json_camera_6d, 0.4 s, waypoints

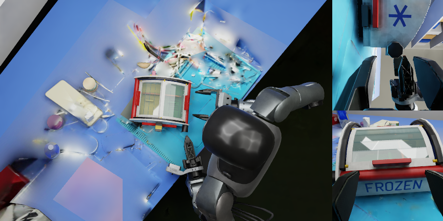R 103 -23 1148, -98 -10 17, 14 -96 22, 72. L 70 97 1151, -21 -96 16, -1 -16 -99, 41. Camera 1206, 0 -18 -98
{"right": {"position": [0.103, -0.023, 1.148], "rotation": [-0.140, -0.242, -0.960, 0.141, -0.965, 0.223], "gripper": 0.072}, "left": {"position": [0.070, 0.097, 1.151], "rotation": [-0.977, 0.209, -0.029, -0.005, -0.163, -0.987], "gripper": 0.041}}

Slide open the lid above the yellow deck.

{"right": {"position": [0.092, -0.148, 1.104], "rotation": [0.144, -0.313, -0.939, 0.466, -0.815, 0.343], "gripper": 0.072}, "left": {"position": [0.070, 0.097, 1.151], "rotation": [-0.978, 0.208, -0.030, -0.005, -0.165, -0.986], "gripper": 0.042}}
